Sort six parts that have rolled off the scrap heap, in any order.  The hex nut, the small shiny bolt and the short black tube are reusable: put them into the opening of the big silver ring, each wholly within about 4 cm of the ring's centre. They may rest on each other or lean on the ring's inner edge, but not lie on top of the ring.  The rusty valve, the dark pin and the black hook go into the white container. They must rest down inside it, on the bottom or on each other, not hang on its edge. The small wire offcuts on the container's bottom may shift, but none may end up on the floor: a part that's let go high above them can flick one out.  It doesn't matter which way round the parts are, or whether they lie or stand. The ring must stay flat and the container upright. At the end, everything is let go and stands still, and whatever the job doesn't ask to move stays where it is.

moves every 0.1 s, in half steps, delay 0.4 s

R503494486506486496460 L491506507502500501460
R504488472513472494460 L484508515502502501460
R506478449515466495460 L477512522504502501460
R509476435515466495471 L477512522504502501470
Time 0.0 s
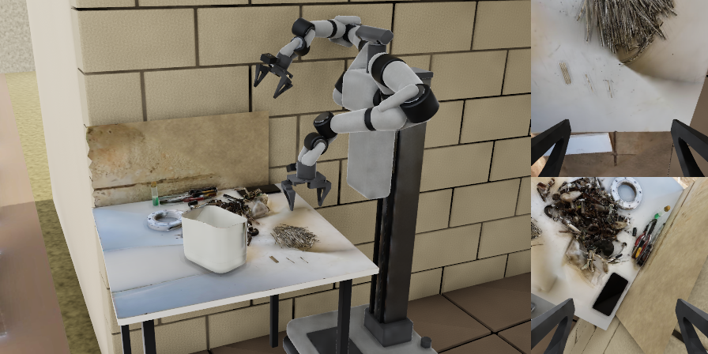C520 R495604751449584480425469558089e578559812 L526671648501600500594499535089e593583615

R505484451510476495487 L483508513501500503486e477498504
R497494450508482496500 L485506512e476492506
R490496439508480495500 L487504512502502501500
R493496421511474493500e441456451 L479502516
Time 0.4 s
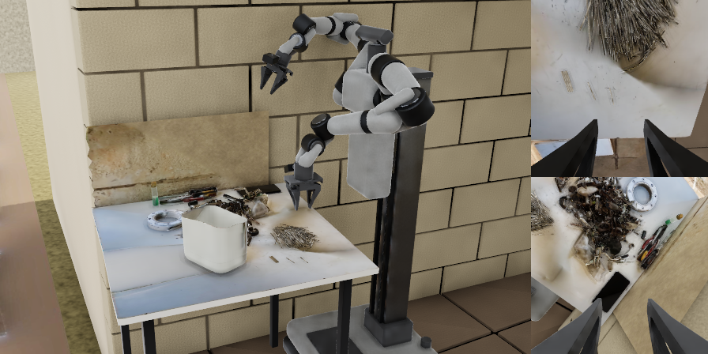C520 R497601742458588477414469540030e573555811 L523673651501600502594499534031e590585615

R486516429511474493500e444462450 L484506515
R472526437511474498500 L483508517
R466532441510476497500 L482506515502502501500
R463546455509476493500 L483508513e481502506
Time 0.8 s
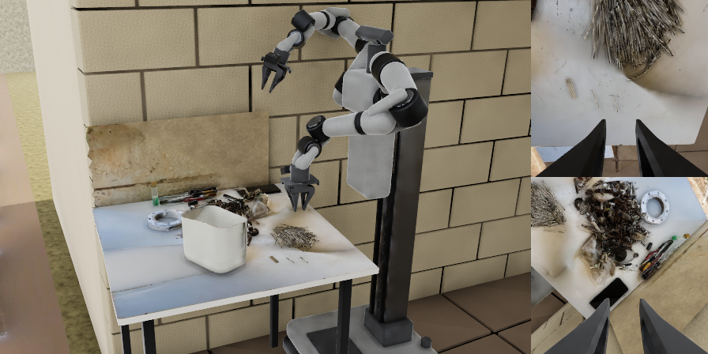C520 R496600731464591477408471526026e563550805 L521675653500600502594499534026e587586616

R459554466509474493500 L482508515504502501500e481500506
R456558473509476493500 L483506517
R460562481509476493500 L484506520
R462566488509476493500 L485506518
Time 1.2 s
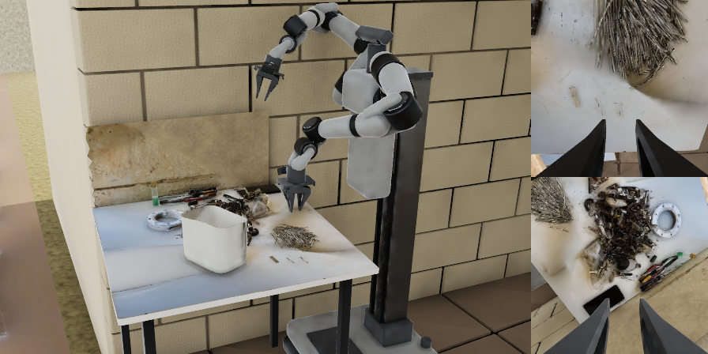C520 R490607721470593479405472508026e552546797 L518677655500600503594499534026e583588616

R460564494509476493500 L484508515504502501500
R459564496509476493500 L484508513
R458564498511476493500 L484510513
R461566501512476491500 L482508519
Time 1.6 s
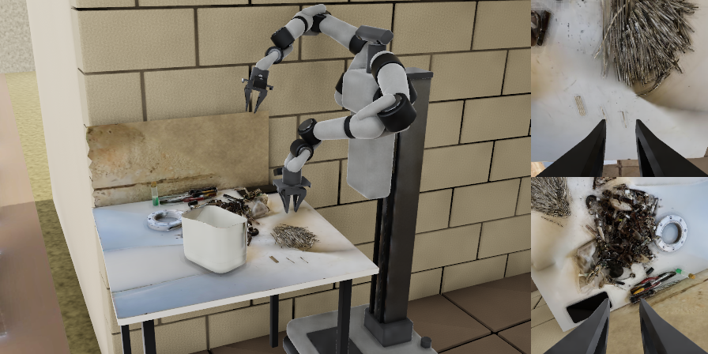C520 R481617718477595480404475491026e542547793 L515678658499600504595499532026e580590617

R463566501510476491500 L480506518503502503500
R462568505509476493500 L482506515
R461568507509476493500 L483508513
R463568508511476493500 L483508517504502501500
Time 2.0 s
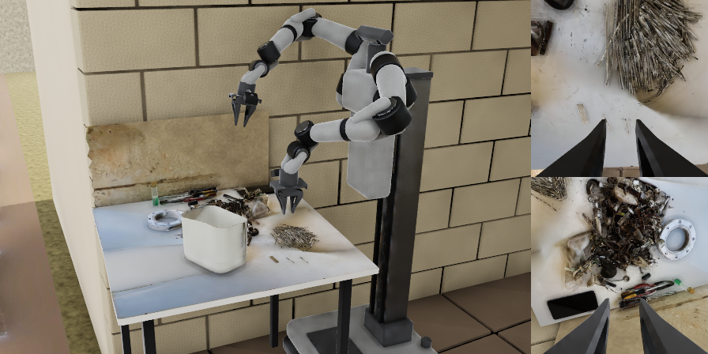C520 R473629718483597484405480474026e534551789 L513680660500600505595499532026e577592618

R465566508511476493500 L481508517
R467568509510476491500 L480506514
R466568511510476491500 L482508515
R464568510511476493500 L479506516503502503500
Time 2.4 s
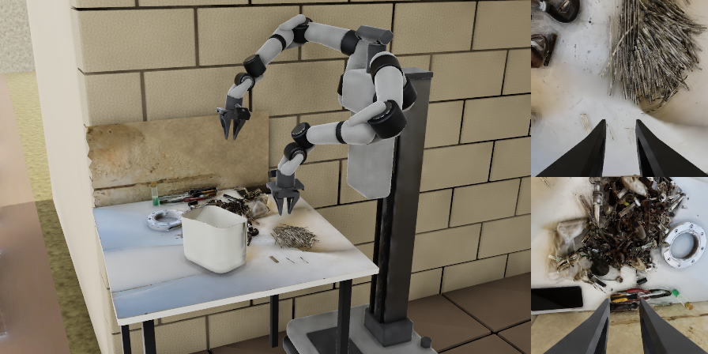C520 R463643721490599489411486457026e525557785 L510682663499600507595499532026e574595619

R467566509511474493500 L480506514
R467566509507478492500 L480508514
R464564510505484493500 L479506516503502503500
R465566513506486496500 L479506516
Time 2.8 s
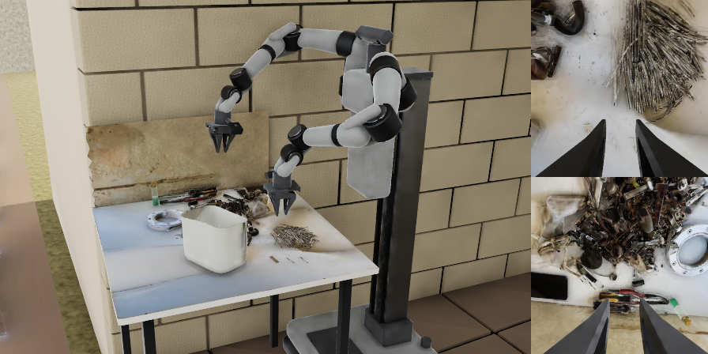C520 R456654724495600495417493444026e519563781 L507684665499600508595498531026e572598620

R470568512503492497500 L480508514
R469568510 L479508518503504503500
R476554508 L481506517
R476552506 L477508515
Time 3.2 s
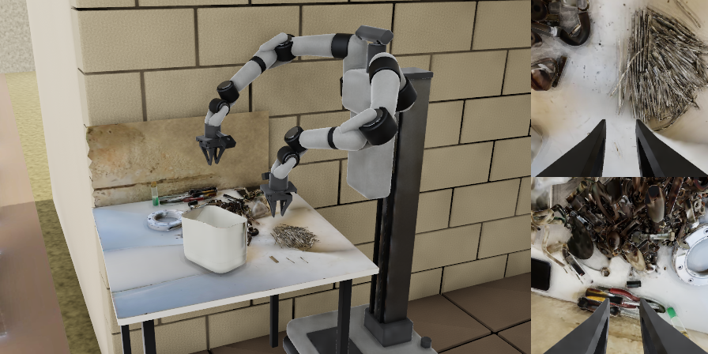C520 R448668729499600500424499434026e512573776 L504686667498600509595499532026e569600621

R475552506 L475510521
R474552507 L472510524504502501500
R482552508 L474510525506502502500
R486542503 L475510521
